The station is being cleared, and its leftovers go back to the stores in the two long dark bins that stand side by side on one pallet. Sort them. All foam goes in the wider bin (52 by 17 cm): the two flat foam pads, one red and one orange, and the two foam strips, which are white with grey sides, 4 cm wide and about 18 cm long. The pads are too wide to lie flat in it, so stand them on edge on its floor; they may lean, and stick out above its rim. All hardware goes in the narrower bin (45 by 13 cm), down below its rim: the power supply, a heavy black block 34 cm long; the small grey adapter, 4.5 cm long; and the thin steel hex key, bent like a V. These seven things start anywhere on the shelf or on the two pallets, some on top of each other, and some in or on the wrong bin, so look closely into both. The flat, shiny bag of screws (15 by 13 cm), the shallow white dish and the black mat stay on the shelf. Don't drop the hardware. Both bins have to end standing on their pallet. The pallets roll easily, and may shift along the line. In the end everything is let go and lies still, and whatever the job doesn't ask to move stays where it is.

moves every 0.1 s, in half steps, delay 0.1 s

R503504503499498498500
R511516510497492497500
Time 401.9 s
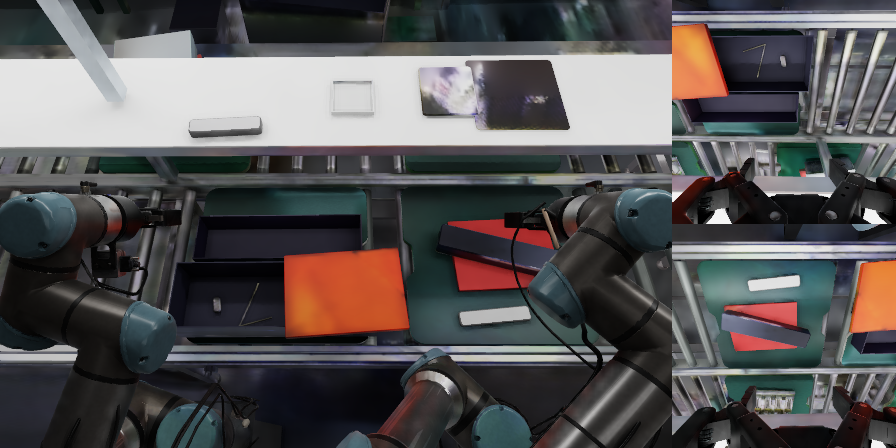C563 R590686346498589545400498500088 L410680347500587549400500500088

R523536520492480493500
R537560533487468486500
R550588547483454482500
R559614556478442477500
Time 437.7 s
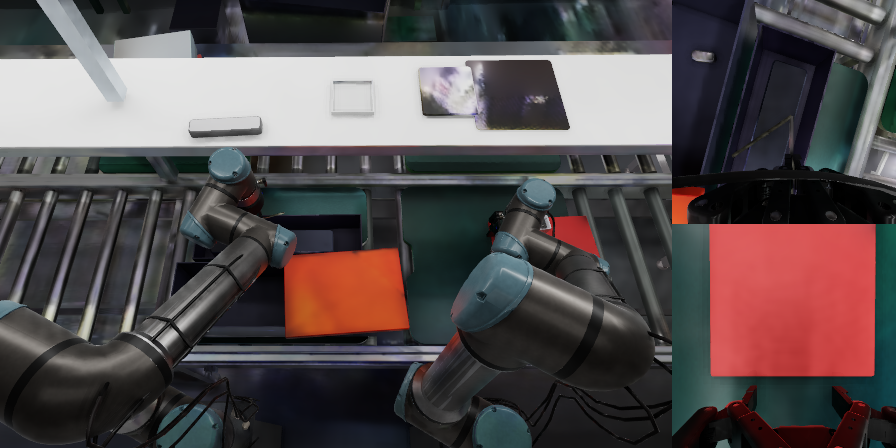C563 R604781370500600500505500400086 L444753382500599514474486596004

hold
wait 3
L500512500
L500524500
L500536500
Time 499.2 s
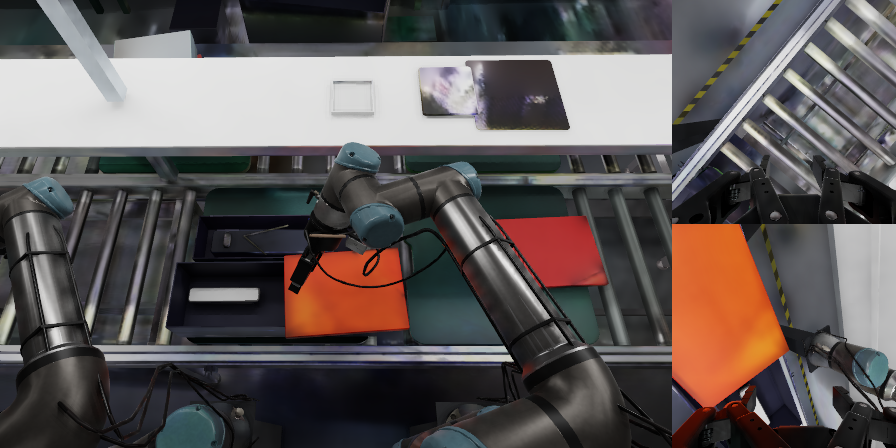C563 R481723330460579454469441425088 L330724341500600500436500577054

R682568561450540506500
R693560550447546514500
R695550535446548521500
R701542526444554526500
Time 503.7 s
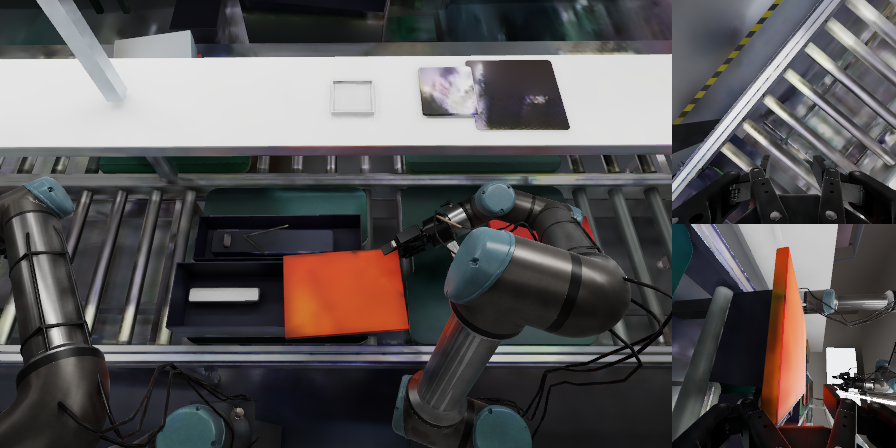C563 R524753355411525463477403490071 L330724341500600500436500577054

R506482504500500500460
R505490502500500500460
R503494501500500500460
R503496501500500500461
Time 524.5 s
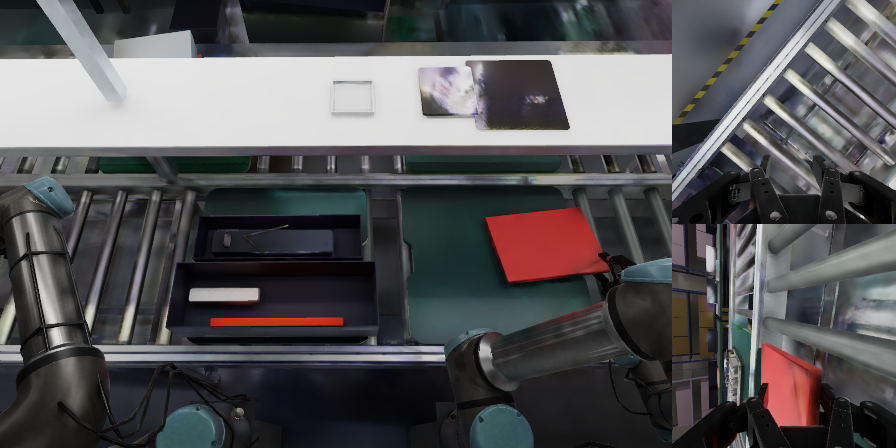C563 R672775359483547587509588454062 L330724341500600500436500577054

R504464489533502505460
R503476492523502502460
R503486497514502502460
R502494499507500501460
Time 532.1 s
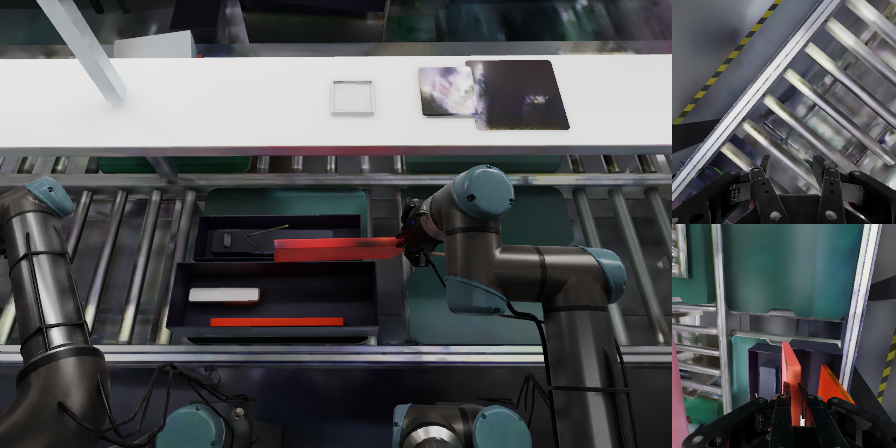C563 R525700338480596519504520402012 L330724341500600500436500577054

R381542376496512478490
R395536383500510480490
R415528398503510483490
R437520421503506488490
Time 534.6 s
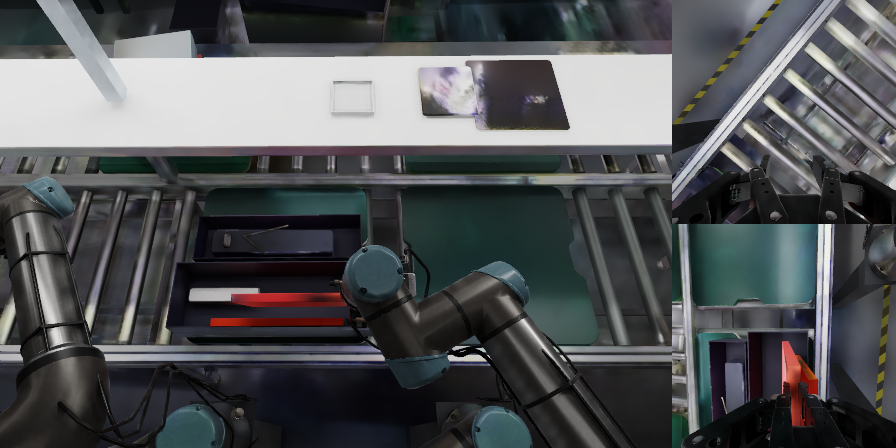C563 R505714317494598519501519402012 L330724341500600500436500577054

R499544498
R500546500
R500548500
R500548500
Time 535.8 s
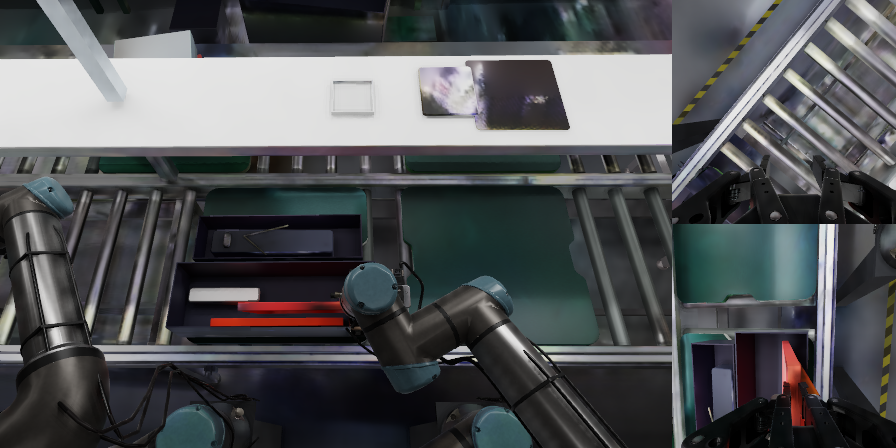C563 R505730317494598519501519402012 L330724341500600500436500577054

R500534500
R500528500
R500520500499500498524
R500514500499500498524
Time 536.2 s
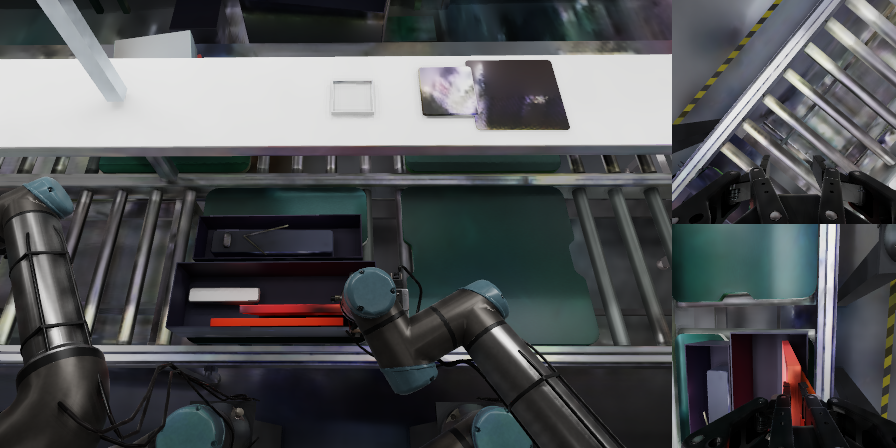C563 R505735317494598519501519402012 L330724341500600500436500577054

R500508500499500498524
R499504498499500498524
R499502498500500500518
hold
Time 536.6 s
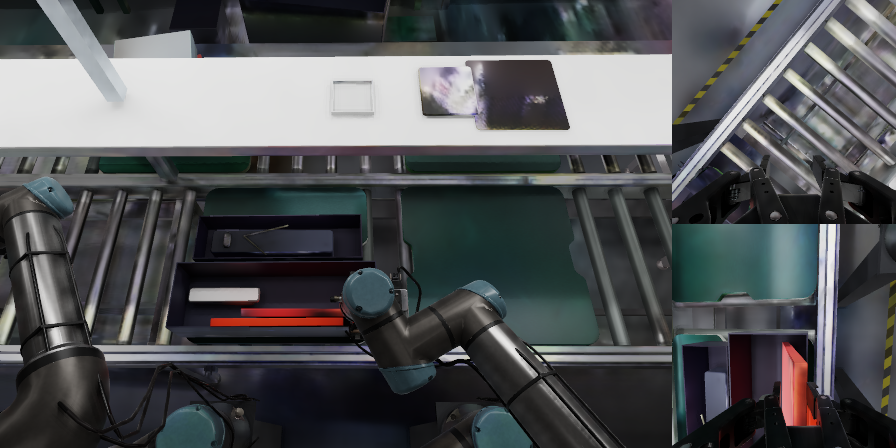C563 R505735317494598519501519402036 L330724341500600500436500577054

hold
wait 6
R502488499500500500508
R503476497500500500508
R502464495500500500508
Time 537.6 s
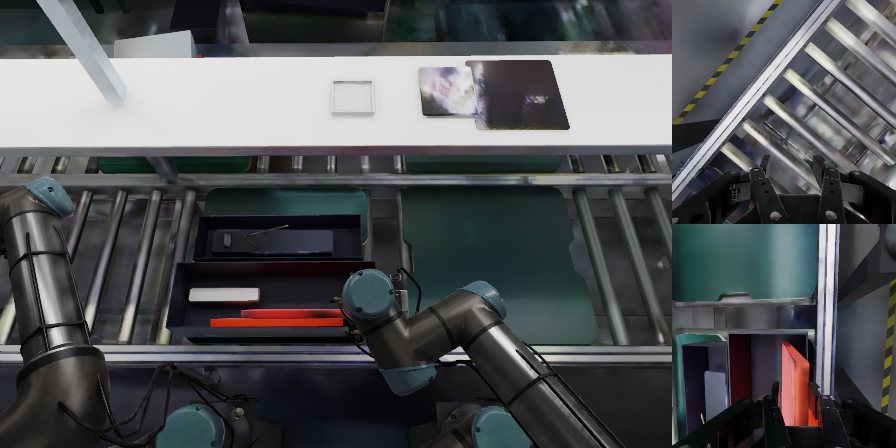C563 R505735316494598519501519402036 L330724341500600500436500577054

R502456495500500500508
R502452495
R503450492
R501454493
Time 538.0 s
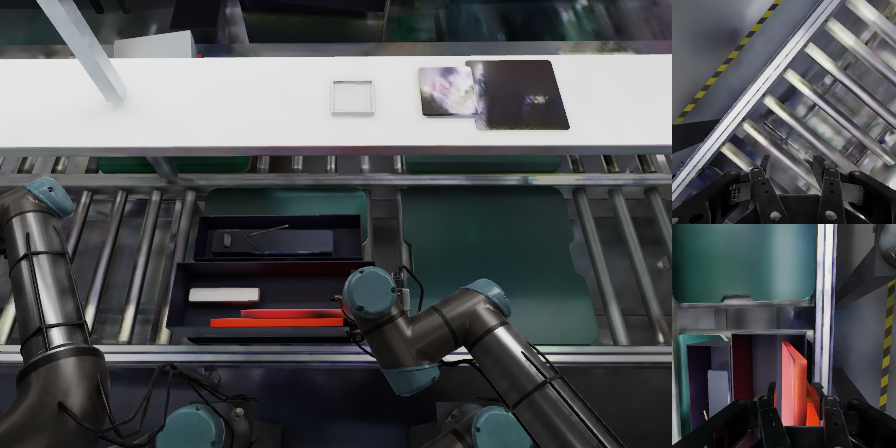C563 R505730315494598519501519402044 L330724341500600500436500577054

R502454495500500500540
R502452495500500500540
R502454495500500500540
R501464497500500500540
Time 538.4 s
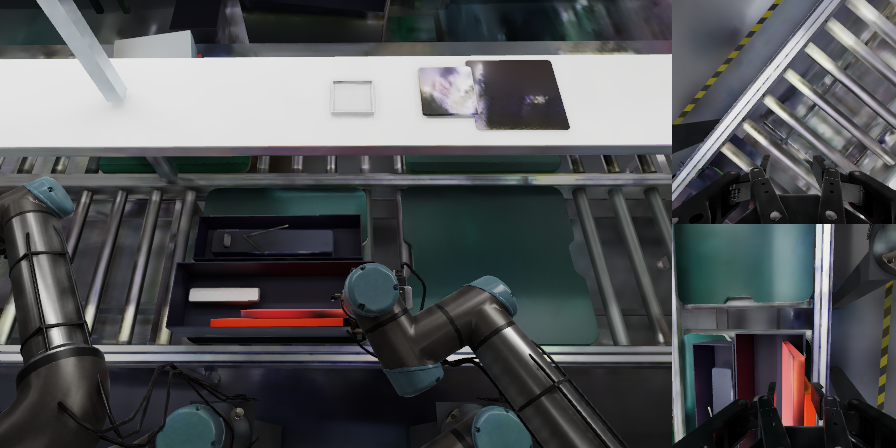C563 R506725315494598519501519402055 L330724341500600500436500577054

R501474497500500500532
R500484500500500500517
R500492500
R500494500
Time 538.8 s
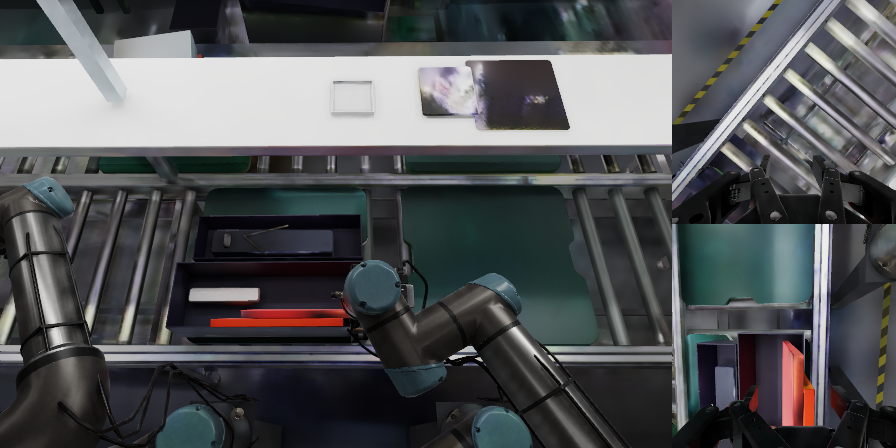C563 R506722314494598519501519402086 L330724341500600500436500577054

hold
hold
hold
hold
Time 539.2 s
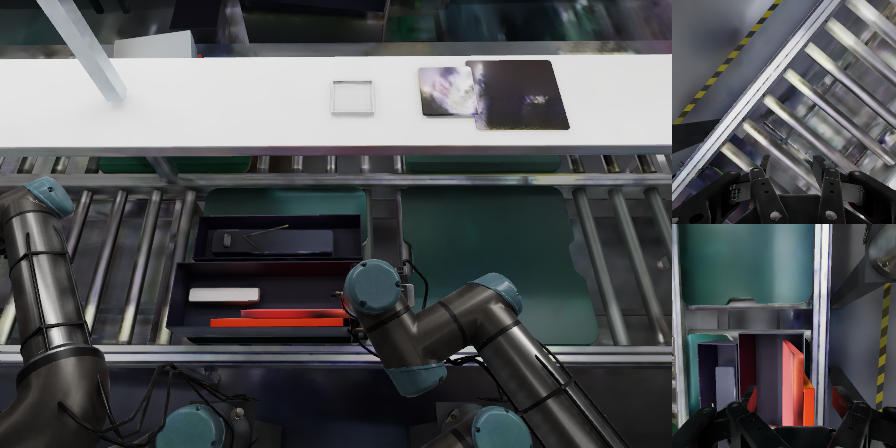C563 R506721314494598519501519402087 L330724341500600500436500577054

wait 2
R526490503500502500500
R585468507500510500500
R636450503500516500500
R647448498500518500500
R616460495500514500500
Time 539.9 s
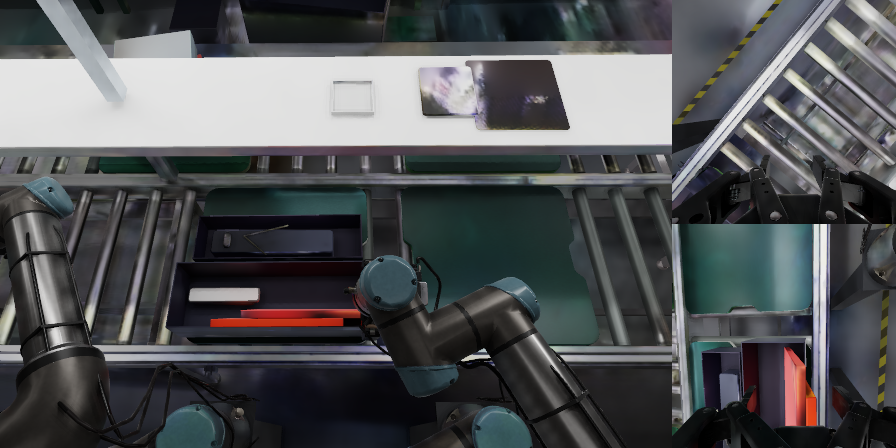C563 R516717315495598519496519402087 L330724341500600500436500577054

R575476492500510500500
R541490494
R520498495
R510500498
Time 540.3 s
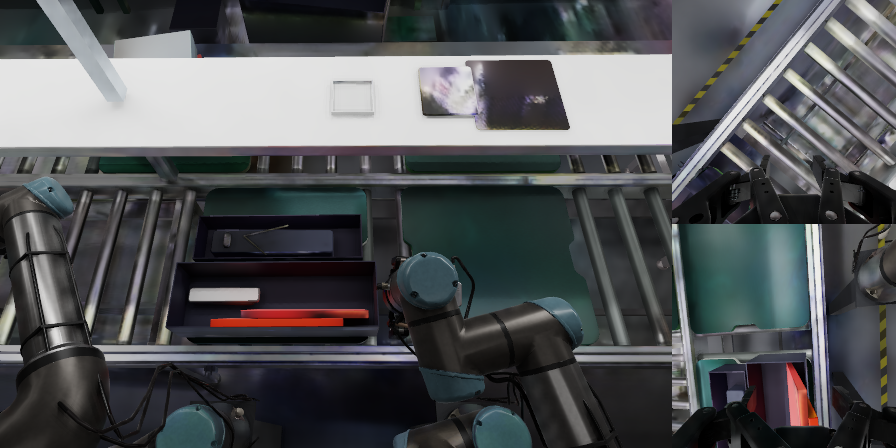C563 R525714315496598519492519402087 L330724341500600500436500577054

R504502498
hold
hold
hold
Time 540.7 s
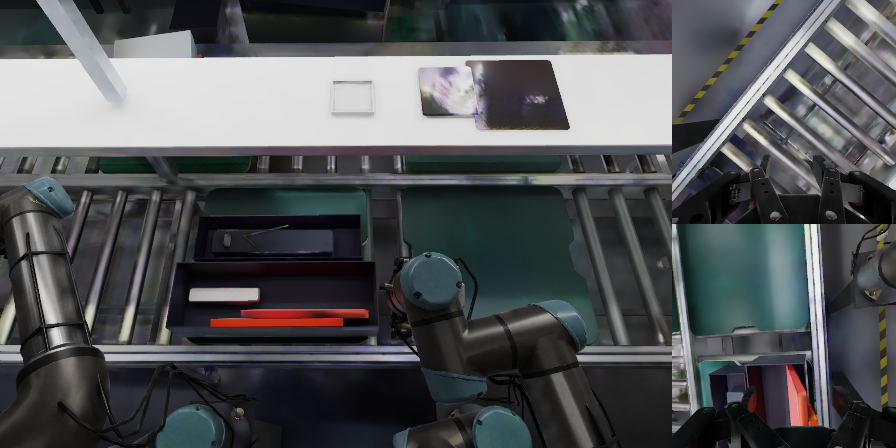C563 R526714314496598519492519402087 L330724341500600500436500577054

hold
hold
hold
hold
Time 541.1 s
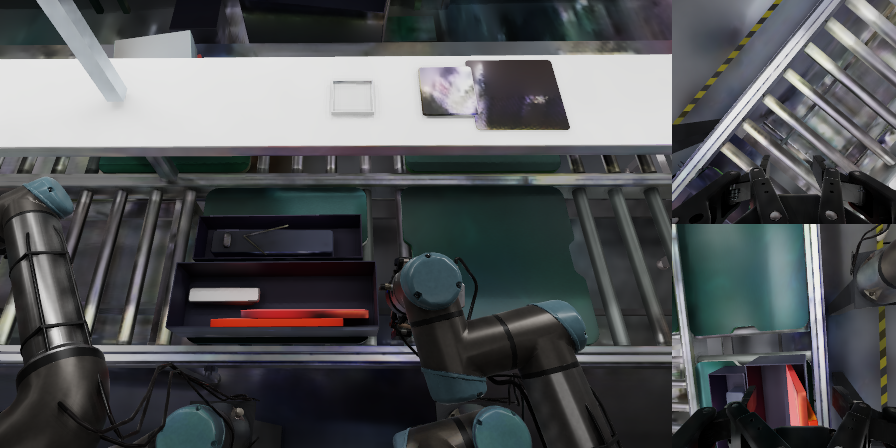C563 R526714314496598519492519402087 L330724341500600500436500577054

hold
hold
hold
hold
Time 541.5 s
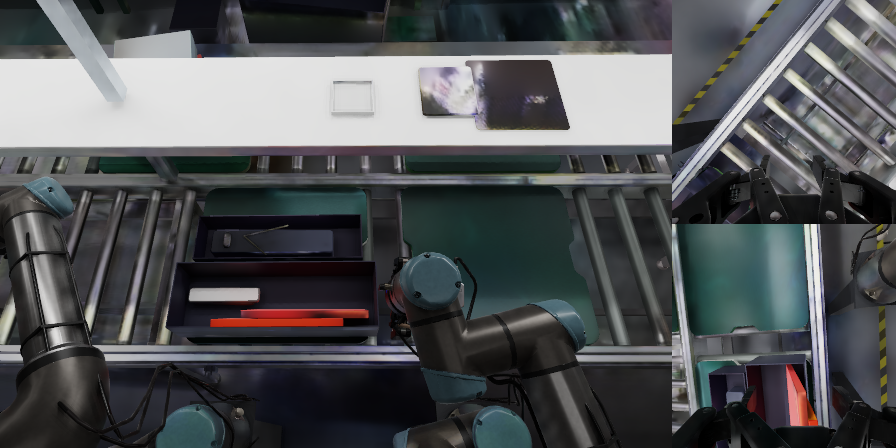C563 R525714314496598519492519402087 L330724341500600500436500577054

hold
hold
hold
hold
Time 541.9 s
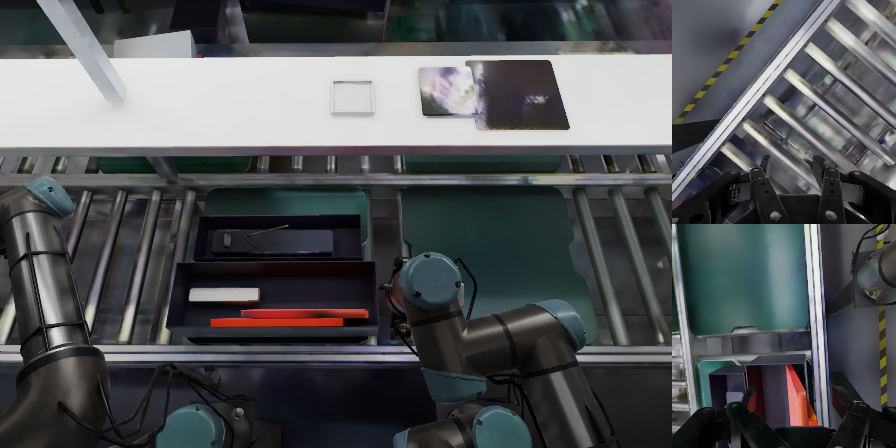C563 R525714314496598519492519402087 L330724341500600500436500577054

done
